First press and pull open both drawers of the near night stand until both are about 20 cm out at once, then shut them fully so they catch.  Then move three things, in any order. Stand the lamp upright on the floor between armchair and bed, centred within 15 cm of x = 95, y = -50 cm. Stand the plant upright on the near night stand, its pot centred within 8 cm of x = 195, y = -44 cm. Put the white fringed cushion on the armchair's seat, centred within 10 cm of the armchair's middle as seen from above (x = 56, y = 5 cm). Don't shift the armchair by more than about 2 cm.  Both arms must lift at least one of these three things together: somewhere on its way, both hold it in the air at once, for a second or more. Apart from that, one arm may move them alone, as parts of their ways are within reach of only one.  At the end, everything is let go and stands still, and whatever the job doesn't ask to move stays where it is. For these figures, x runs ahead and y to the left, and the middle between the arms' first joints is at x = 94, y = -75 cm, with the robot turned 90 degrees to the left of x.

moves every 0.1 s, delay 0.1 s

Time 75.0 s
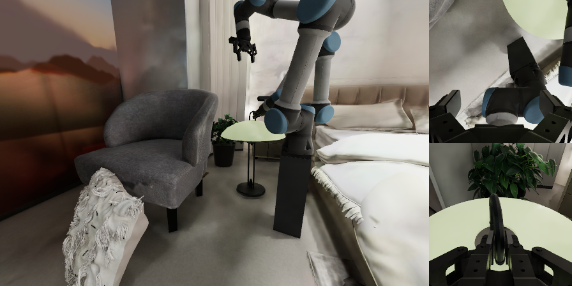C514 R576529572472550582595500533012 L545449509512597477588500548085

R506502488
R503501493500500501527
R501500498500500501527
R500500499500500501527
R501501500500500499518
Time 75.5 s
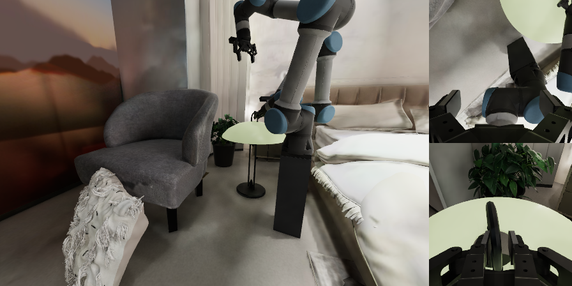C514 R578529568471549582595501532026 L545449509512597477588500548085

R501501499500500499506
hold
R501502499
R501502500
R501502500
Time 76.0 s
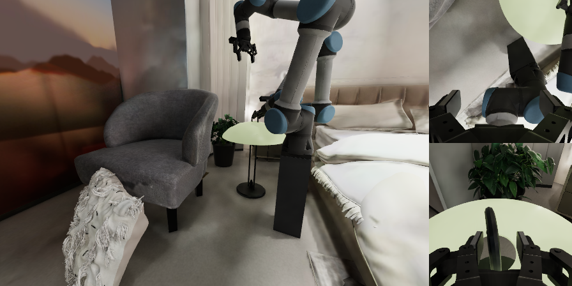C514 R578529568471549582595501532038 L545449509512597477588500548085

R501502500
R501502500
R501502500
R501499499
R502495497
R503484493
R504476490
R505469494499499500500
R507469499498498500500
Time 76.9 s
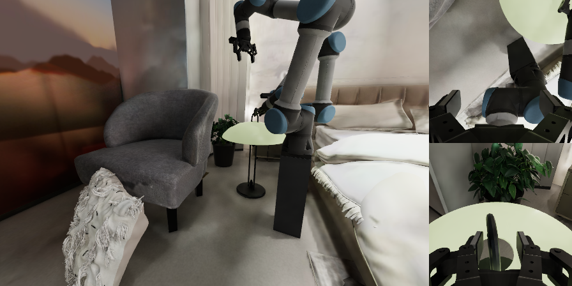C514 R579523566472549582595500532038 L545449509512597477588500548085

R509469512496497499509
R511471521495497498509
R512472532494497497516
R514473535494496496508
R514474538493496496515
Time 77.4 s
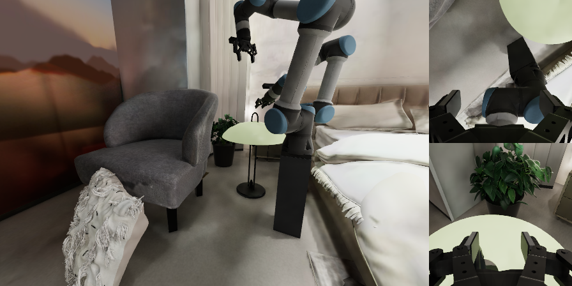C514 R583509574469555578593500537051 L545449509512597477588500548085

R514474538493496496508
R514475538493496497515
R514474538494496497508
R514475538493496497515
R514474537493496497508
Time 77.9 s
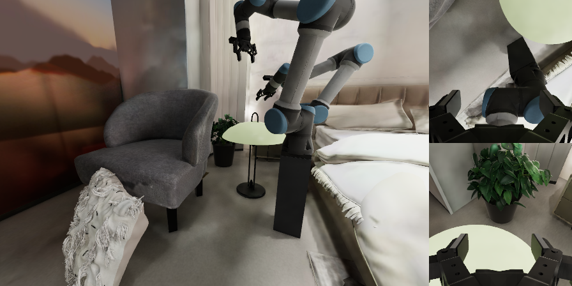C514 R590497591468565569591500542070 L545449509512597477588500548085

R514474537493495497515
R514473537494495497507
R508483524496497498507
R503492510
hold
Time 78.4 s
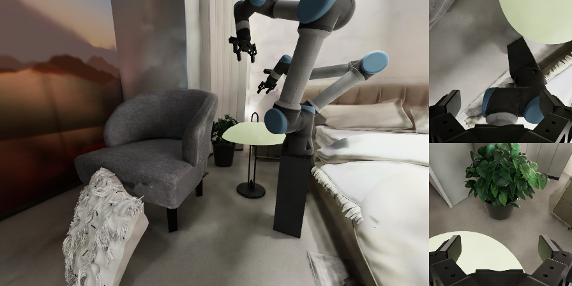C514 R595486605466572561588501548085 L545449509512597477588500548085

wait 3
R498500501
R494499504499500499500
R487497509498499498500
R479496515498499497500
R471496522497498496500
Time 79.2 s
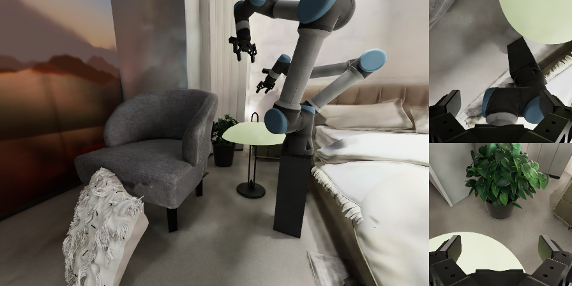C514 R593486607467573560588500548085 L545449509512597477588500548085

R464497528497498495500
R458498536496497495500
R453502543496497495500
R449507552495497495500
R447513560494497495500
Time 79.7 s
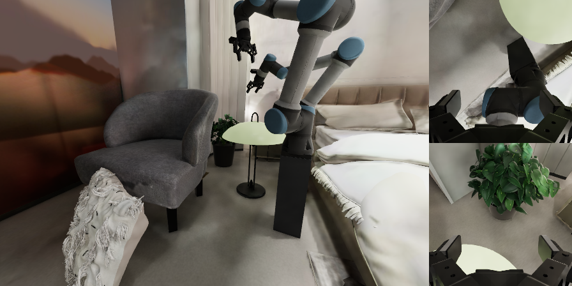C514 R575485623470578554586496552085 L545449509512597477588500548085

R445521568494496495500
R446529576493496496500
R448539583493496496500
R452548590493496497500
R458558594493496497500
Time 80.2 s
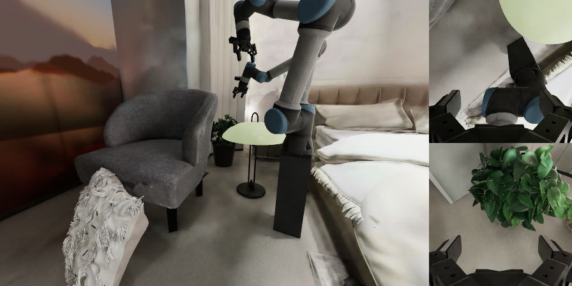C514 R554495652473585545582496556085 L545449509512597477588500548085

R465568596493496498500
R473577597492496499500
R482585595493495500500
R491591592493496500500
R499596585494496501500
